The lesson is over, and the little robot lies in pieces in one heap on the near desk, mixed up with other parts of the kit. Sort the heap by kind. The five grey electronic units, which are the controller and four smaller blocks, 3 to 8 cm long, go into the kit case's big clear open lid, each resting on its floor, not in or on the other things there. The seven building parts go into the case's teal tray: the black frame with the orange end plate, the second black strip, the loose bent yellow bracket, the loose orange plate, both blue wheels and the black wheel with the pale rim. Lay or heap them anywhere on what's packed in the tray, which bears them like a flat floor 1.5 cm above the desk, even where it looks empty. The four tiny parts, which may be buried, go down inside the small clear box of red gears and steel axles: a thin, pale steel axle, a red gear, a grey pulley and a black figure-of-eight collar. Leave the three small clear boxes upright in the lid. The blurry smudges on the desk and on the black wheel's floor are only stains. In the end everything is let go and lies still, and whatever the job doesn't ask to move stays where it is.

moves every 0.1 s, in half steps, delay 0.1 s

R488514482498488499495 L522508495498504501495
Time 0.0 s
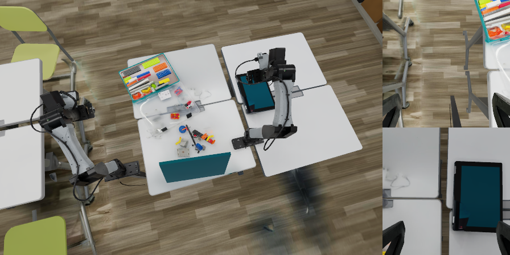C573 R587715386488587549597499525099 L371717332487587547597501524098

R477528463496478501495 L544516489495508503495
R452552425495454503491 L591528478493516504491
R426560398498432508491 L620532468492520508491
R410570379503416513491 L640538463491520510491
R403576375507408519491 L641544459489518510491
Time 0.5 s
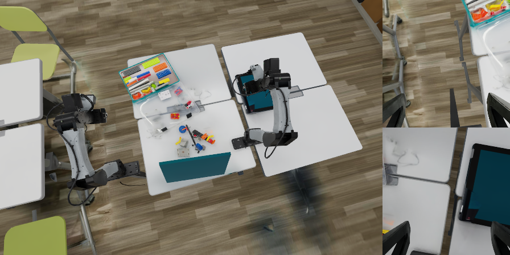C573 R582727373479590538589502545085 L389723330493590543600504508086

R399580372510406523491 L639550458487514509491
R398580371514406526491 L637550460489510510491
R400580370518408532491 L636550462492508508491
R403582367520410534491 L637552466490508508494
R414572380518424534491 L641556469490510508500
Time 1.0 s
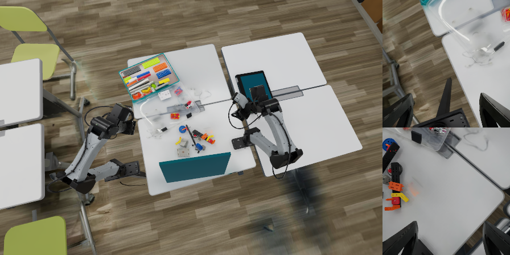C573 R563748347450583523548505588068 L424734320498594534598509482070

R427560392515438531491 L646556471490512506500
R452542423506462522491 L650556472491514502500
R472528449500480515491 L654552473492516500500
R489512480498496508491 L660544472493520496500
R496502493498502506493 L667538470494522492500
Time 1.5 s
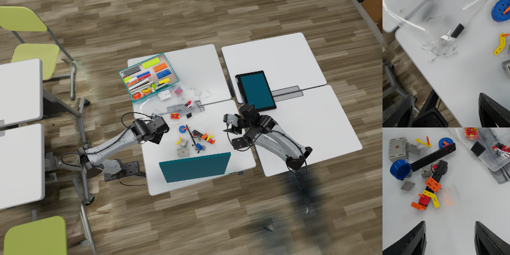C573 R551759329431572507509499600051 L455749313496597524592513464069

R496496499 L670540467490526491500
R496494499 L673542465487528493500
R496496499 L673544463487530493500
R498496499 L676544460488532491500
R498496499 L657538461488530491500
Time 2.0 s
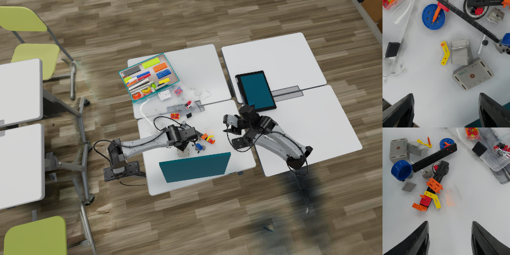C573 R551759329430571508510499599046 L489761307500598518584510446069

L638534464488528491500
L600520473491522494500
L572512478493518494500
L541502484495512495500
L526496488497508495500
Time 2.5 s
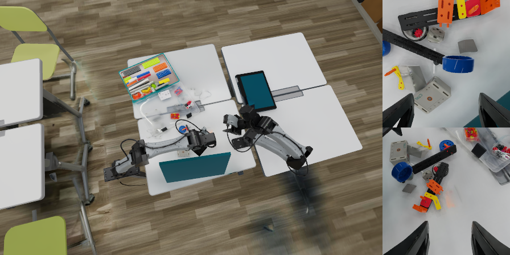C573 R551759329429570508511500599046 L511768302505599513576504435069

L515494491497506495500
L515496491497506497500
L511498490498506499500
L512496493
L510498492
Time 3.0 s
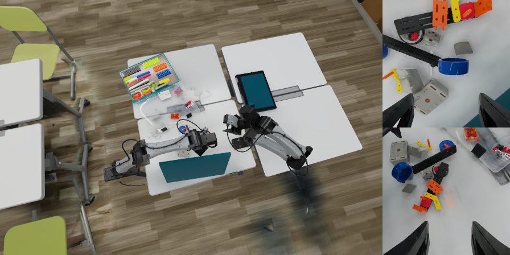C573 R551759329429570508511500599046 L513767302506599513574504433069

L506500493
L503502497
hold
hold
hold
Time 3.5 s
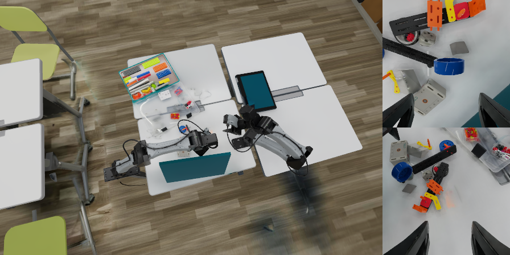C573 R551759329429570508511500599046 L514767301507599512573503432069

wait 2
L498522508497502495500
L498546516496504491500
L488574515495504497500
L484568514494504500500
L487544517
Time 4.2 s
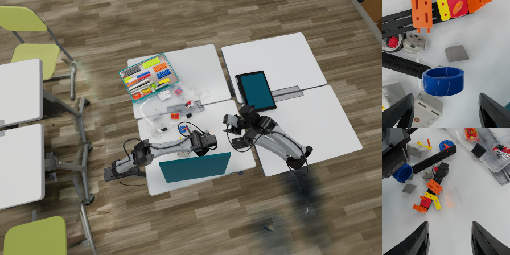C573 R551759329429570508511500599046 L515779301509599510571501430069

L488538515
L486532513
L487524511
L497506512501498498500
L502496509501498496500
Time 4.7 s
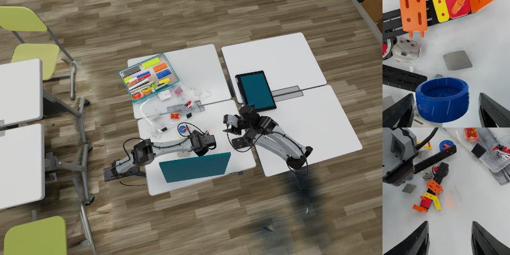C573 R551759329429570508511500599046 L516783302511599509570498428069

L500498508
L500498508
L500498508
L500498508
L500498508
L500498508
L498498508
L496498507
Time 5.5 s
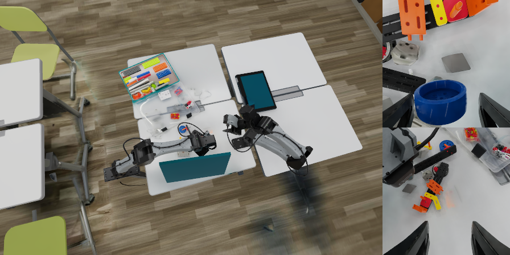C573 R551759329429570508511500599046 L517783302513599509570498428069

L494500507
L494498507
L495500503
L496498501
L496498499
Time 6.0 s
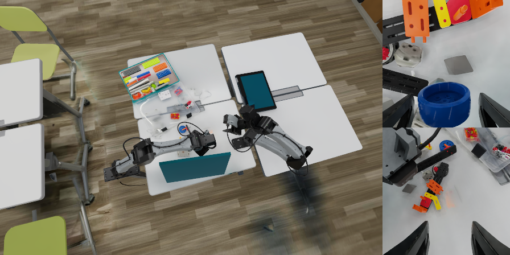C573 R551759329429570508511500599046 L517784303513599510570498429069

L498496499
L500494500
L502492501
L502492501
R500500500500500500495 L502492501501500498495
R500500500500500500495 L502492501501500498495
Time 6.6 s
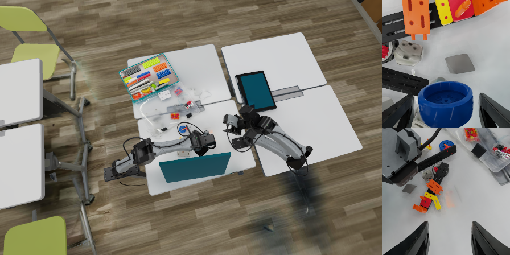C573 R551759329429570508511500599045 L516784303512599509570498429068

L502492501501500498491
L502492501501500498491
L502494501501500498491
L502494501501500498491
L502496501500500500491
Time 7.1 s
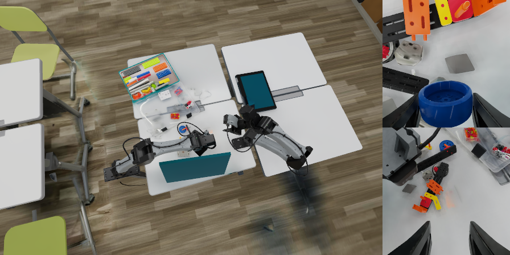C573 R551759329429570508511500599042 L516784303512599509570498429054

L500498500500500500491
L502500501500500500491
L500500500500500500495
L500500500500500500495
R493504494493502494500 L508468502501500496495
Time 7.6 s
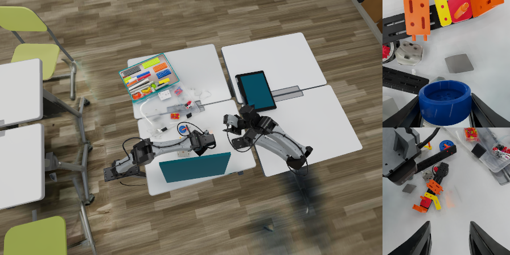C573 R551759329429570508511500599042 L516783303513599510570498429048

R487508488489504489500 L515436506503500490506
R482512489484510483500 L493424533506494493500
R481510493482518481500 L466428557506490500500
R477506494479524478500 L432452600512482503500
R470500494477528477500 L420476632518478503500
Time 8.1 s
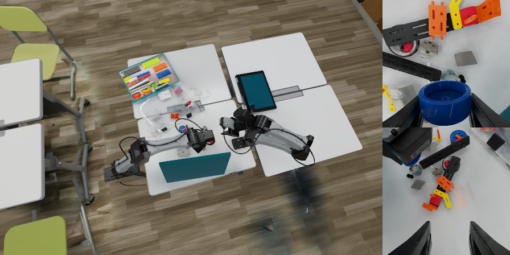C573 R548762324436577500507506600042 L512774308512599510573498432048

R459500489474532472500 L401494648523478506500
R453500483473534470500 L392506651524478511500
R446504477472536466500 L390510649524480511500
R444504477472538466500 L391508647526480511500
R429508465467546454500 L389506644526480511500
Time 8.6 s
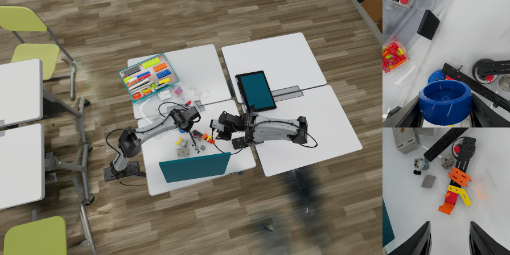C573 R541767317457590490522521595042 L493771339510597524585504448048

R415514453461550444500 L388504642524480511500
R428512458467546452500 L388504642524480511500
R450506468474538464500 L388506642524482511500
R472492480484526483500 L388510640522482510500
R481488487489516493500 L390518641520482510500
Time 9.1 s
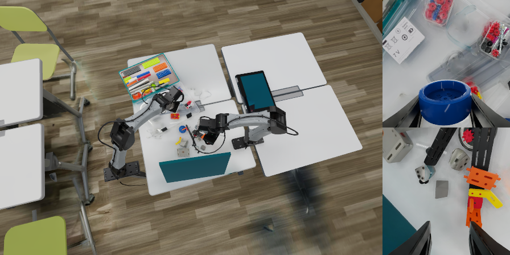C573 R529772311486597480550524583042 L471769370505591541593510466048

R487488493494510498500 L394524644518482509500
R489488495496506499500 L398532649518482509500
R489490495 L401534648519482507500
R489488495 L401534648519482507500
R492492498 L411532632515484506500
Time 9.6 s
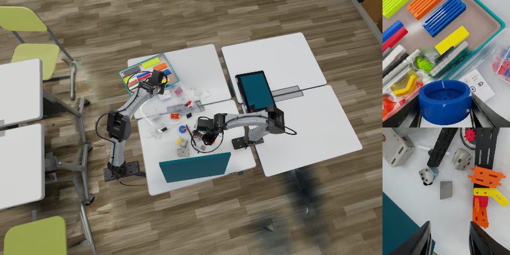C573 R528772310486597479554525580042 L449768401499583556598512484048

R496496499 L424532616513486506500
L449534582509490504500
L469534556505494503500
L488534530
L497534520
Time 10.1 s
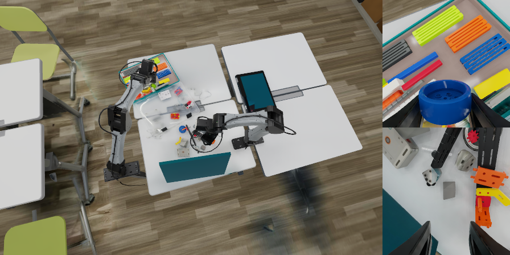C573 R527771309486597478555526579042 L435768420494577563599513494048

L501536513
L499538510497500505500
L500540508497500505500
L500540508497500505500
L498534506497500505500
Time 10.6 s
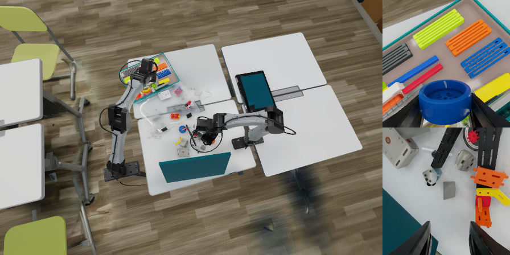C573 R527771309486597478555526579042 L435769421494577564599513494048

L499520504
hold
L501492504
L501492502
hold
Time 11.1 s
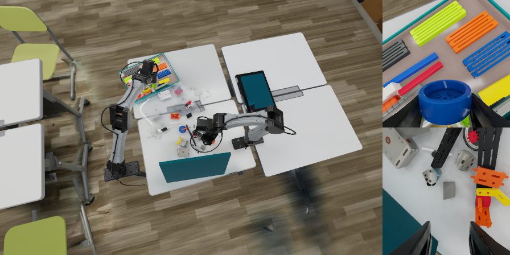C573 R527771309486597478555526579042 L435773422492578563599515494048

hold
hold
R502526494501498498500 L500534492496500501500
R504552486499498496500 L500570485491500502500
R503582480 L497592479487500503500
R513604474498498493500 L496602474482500504500
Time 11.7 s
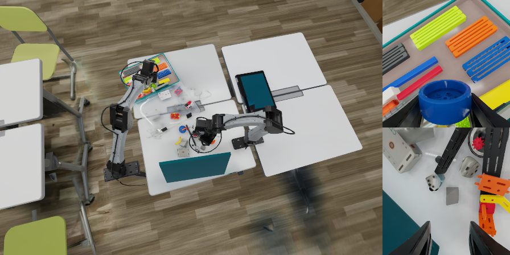C573 R524774308484596478553527580042 L435775423493576564599515494048

R516594477498500493500 L499584479487500503500
R522576481498502491500 L501566482489500501500
R519556484500502494500 L501534488496500501500
R518548488500502494500 L502510494500500500500
R519538491500502494500 L500510492
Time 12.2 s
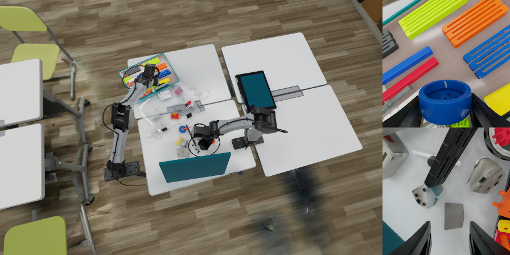C573 R523788305484596477553528580042 L435783423492577563599515494048

R520532495500502494500 L499514487
R514522495499502498500 L499516487
R507516498 L500516485494500500500
R511516497 L499510487
R513516497 L500506492
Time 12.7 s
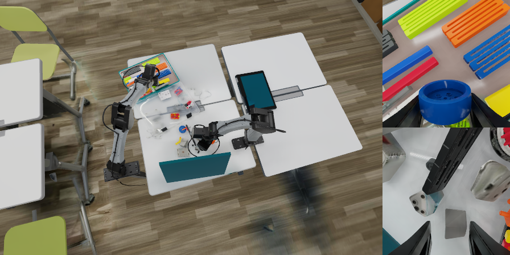C573 R522790305484596477553528580042 L435784422492577563599515494048

R511512497 L502500494
R511512497 L501498496
R511512497
R513512497 L500496500
R513510497 L500496500
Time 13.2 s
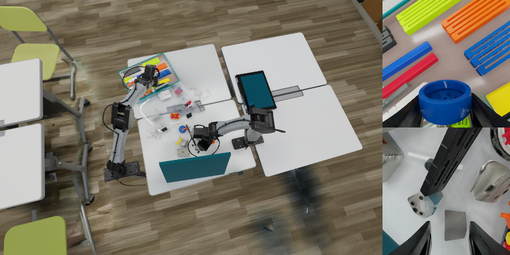C573 R523791305484596477554528580042 L435785422492578562599515494048

R509506498 L502494501
R504502499 L502494501
L502494501
L502494501
L502494501
L501494502
R500500500501500502495 L501496502501500498516
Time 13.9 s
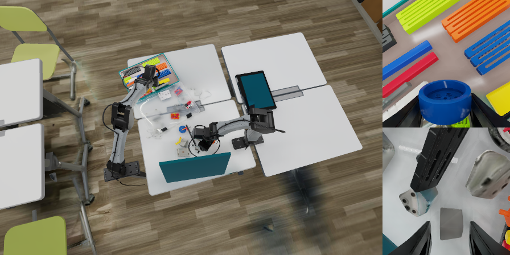C573 R524792304485596477554528579042 L435785421491578562599515494048

R500500500501500502495 L501494502502500499516
R500498500502500501491 L501494502502500499510
R498496501501500502491 L501494502
R496496501501500502491 L501494502
R497496503501500502491 L501494502
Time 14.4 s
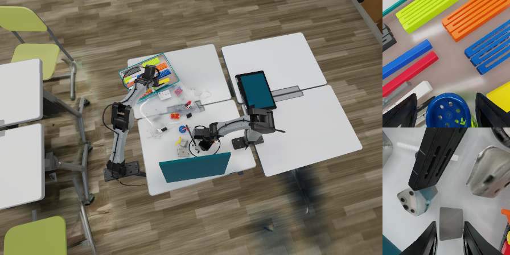C573 R524792304485596477554528580029 L435785421491578561599515494063

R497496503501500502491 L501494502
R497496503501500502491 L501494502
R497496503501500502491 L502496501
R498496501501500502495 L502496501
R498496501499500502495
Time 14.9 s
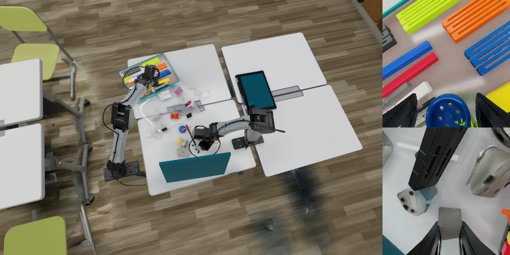C573 R524792304485596476554528580022 L435785422492578562599515494063

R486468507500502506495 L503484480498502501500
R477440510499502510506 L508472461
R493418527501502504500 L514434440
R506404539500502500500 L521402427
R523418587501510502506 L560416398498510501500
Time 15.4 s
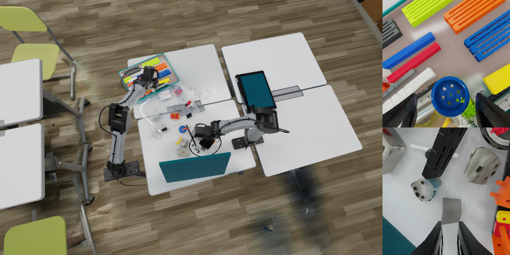C573 R526784306486596477555527579018 L435779415492579560599515494063

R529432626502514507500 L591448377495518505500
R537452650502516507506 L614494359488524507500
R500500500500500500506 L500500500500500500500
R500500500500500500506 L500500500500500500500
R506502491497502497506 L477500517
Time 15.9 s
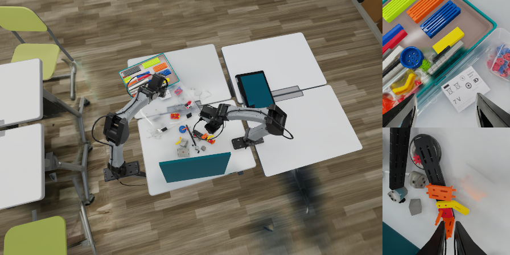C573 R532775323484597480564525572012 L450766397501579561598513482063

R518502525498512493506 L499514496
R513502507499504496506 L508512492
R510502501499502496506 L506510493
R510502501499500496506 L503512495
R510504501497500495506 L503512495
